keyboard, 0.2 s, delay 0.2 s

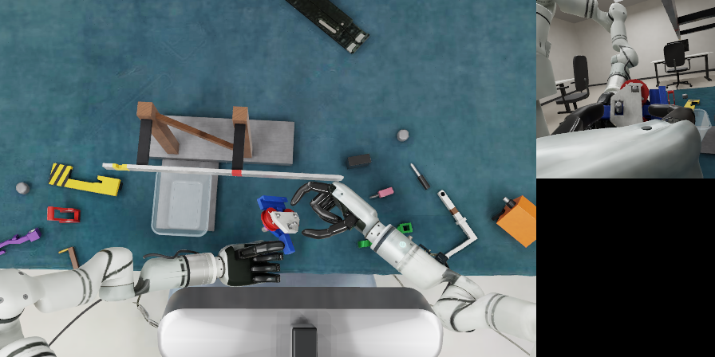R 61 960 112, -94 -17 -29, -32 17 93, 50, tips 1 96 119, -9 137 139, -14 82 80, -29 82 69, -48 84 66. L 33 972 62, 73 -57 37, 60 80 7, 17, tips -5 99 107, 14 114 135, 14 82 75, 29 81 63, 47 85 58. Camera 1135, 0 98 19, 100 0 0

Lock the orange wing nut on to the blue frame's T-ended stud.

R> d10 f14 w6 i1 e4 l8 z7 L> x17
